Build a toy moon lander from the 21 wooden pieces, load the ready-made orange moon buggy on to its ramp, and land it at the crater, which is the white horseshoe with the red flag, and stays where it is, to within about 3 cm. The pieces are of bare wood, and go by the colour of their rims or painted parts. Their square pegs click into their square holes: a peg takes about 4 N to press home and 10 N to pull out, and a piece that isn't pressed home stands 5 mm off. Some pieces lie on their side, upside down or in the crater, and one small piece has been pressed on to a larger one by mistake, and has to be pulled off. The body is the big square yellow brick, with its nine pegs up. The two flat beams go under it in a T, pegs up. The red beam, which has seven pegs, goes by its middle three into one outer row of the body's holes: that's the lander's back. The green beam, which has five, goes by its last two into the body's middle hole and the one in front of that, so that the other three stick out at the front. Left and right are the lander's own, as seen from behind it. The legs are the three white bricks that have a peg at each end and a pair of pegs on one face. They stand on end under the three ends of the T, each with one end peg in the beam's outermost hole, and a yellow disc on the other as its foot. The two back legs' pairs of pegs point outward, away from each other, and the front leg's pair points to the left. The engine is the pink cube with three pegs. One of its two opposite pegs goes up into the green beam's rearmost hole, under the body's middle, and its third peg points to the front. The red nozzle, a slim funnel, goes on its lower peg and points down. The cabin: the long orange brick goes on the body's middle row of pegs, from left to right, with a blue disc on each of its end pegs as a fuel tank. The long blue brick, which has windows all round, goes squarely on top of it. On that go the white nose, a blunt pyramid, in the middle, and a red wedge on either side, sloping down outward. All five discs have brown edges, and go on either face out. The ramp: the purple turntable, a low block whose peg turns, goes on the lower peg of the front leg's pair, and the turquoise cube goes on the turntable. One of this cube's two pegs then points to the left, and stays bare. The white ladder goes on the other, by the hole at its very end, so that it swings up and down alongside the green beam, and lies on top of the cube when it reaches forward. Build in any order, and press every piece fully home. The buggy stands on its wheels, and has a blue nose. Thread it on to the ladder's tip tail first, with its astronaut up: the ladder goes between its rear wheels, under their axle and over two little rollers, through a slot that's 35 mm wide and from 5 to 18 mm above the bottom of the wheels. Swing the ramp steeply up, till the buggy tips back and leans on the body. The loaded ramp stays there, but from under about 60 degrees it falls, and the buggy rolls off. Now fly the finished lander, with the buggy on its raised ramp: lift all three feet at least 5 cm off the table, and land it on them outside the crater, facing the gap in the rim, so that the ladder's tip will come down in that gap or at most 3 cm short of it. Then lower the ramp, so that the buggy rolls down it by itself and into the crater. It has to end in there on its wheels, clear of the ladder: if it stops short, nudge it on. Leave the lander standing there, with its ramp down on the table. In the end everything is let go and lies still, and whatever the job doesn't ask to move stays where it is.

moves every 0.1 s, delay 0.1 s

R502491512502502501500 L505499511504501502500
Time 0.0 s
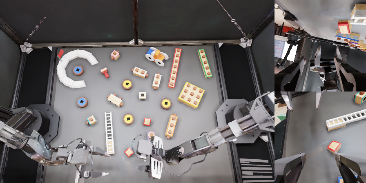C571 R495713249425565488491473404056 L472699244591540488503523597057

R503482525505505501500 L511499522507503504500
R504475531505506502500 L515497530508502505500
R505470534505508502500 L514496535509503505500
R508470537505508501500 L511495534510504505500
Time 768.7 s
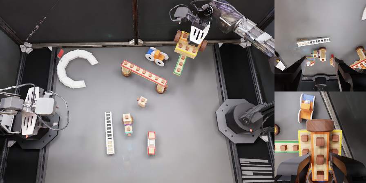C571 R555689372479597509461500408031 L428671286542591503496498600051

R464453484503518509490 L503508501501500504500
R466453482503518509490 L503508501501500504500
R467454480502518509490 L503508501501500504500
R469458479501518509490 L503507501501500504500
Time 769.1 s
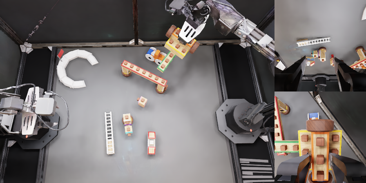C571 R544676366474595515440496420031 L428671286542591503496498600051

R469460477500518510490 L503508501501500504500
R470473477497518507490 L503508501501500504500
R470481478496518505490 L503507501501500504500
R470493476494517502490 L503508501501500504500
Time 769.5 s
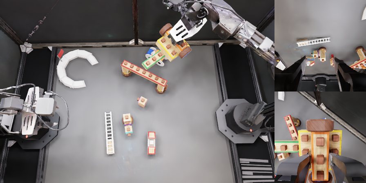C571 R534667357470594517423487438031 L428671286542591503496498600051

R471500476493517501490 L503508501501500504500
R472504475493518499490 L503508502502500504500
R473507475493518498490 L504508501501500504500
R472508474494518498490 L502508501501500504500
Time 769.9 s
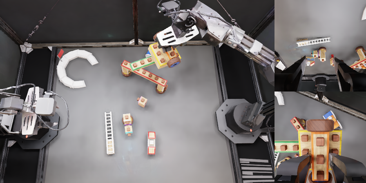C571 R526669348475596514410482460031 L428671286542591503496498600051

R473509473495518498490 L503507501501500504500
R474509472495518497490 L503508501501500504500
R475510472496519496490 L503508501501500504500
R477508471497519496490 L503507501501500504500
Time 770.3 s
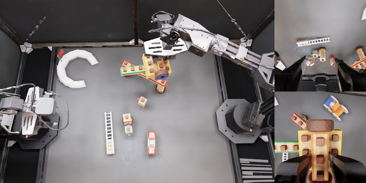C571 R518674337482598511403484484031 L428671286542591503496498600051

R478509470498519496490 L503508501501501504500
R478510470499519496490 L503507501501500504500
R480509470500519496490 L503507501501500504500
R481509470501519496490 L503508502502500504500
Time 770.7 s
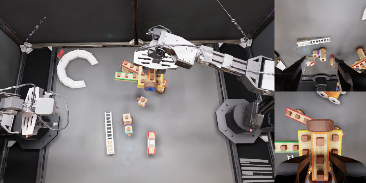C571 R512679326492599511401491510031 L428671285542591503496498600051

R482509470502519496490 L503508501502500504500
R484509471502518496490 L503508501502500504500
R487508472503516497490 L503508501501500504500
R490506479503512498490 L503507501501500504500
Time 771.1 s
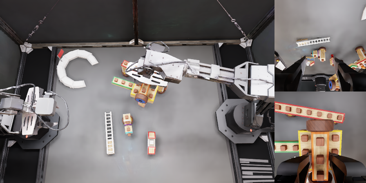C571 R507684315500599512406496534031 L428671286542591504496498600051

R493506487503507499490 L503507502501500504500
R496507493502505500490 L503508501501500504500
R497508495502503500490 L502508502501500504500
R498508497502503499490 L503507502501500504500
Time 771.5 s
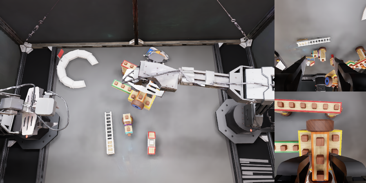C571 R505688311503599513410497543031 L428671285542591503496498600051

R499507496 L503507502501500504500
R499507496502502499490 L503507502502500504500
R499506496 L503508502502500504500
R499507495 L503508501501501504500
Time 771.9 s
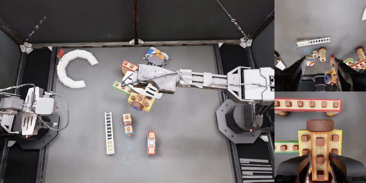C571 R505691310505599513411498545031 L428671286542591503496498600051

R499504497502501500490 L503507501501501504500
R500502497 L503508501501500504500
R500500497 L503508501501500504500
R499499498 L503508501501500504500
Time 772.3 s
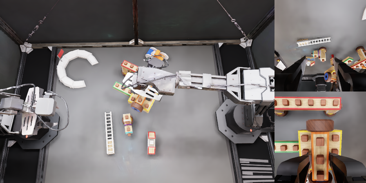C571 R505693309505599514411499546031 L428671285542591503496498600051

R499498498 L503508502502500504500
R499499498 L503508502501500504500
R498497499 L503508501501500504500
R498497498 L503507502501499504500
R499498499 L503508502501500504500
R498497499 L503507501501500504500
R499498498 L503507502502500504500
R499498499 L503507502501500504500
R499497497 L503508502502500504500
R499497498 L503508501501500504500
R499498499 L503507502501500504500
